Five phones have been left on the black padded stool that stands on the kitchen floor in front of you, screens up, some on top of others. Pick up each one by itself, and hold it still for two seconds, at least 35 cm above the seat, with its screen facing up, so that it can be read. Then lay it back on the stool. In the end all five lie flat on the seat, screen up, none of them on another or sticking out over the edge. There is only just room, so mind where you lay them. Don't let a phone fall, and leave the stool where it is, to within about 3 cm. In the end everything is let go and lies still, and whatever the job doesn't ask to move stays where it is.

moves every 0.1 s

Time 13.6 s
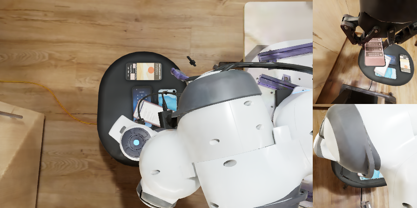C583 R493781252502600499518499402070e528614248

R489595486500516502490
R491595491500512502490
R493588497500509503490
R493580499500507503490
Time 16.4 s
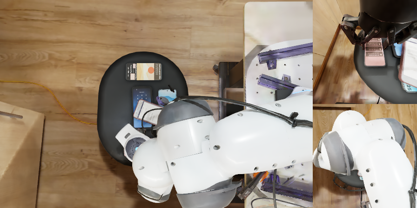C583 R490832248501600499504499400070e520665246

R503502501500500500511
R502502501500499501505
R499494500
R498489500
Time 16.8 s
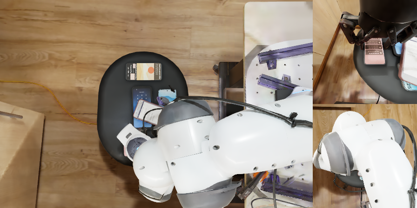C583 R491833249501600500504500400081e520665246

R499474501
R500459502499501500500
R504439511499504500500
R509423519498508499500
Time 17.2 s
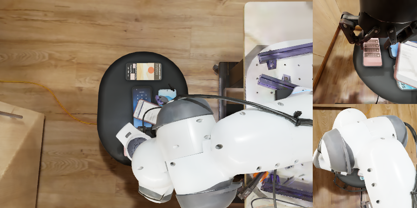C583 R489829250499600501503501400080e520662246

R519432541498515499500
R529447558497522498500
R535466566497525498500
R536481566497525498500
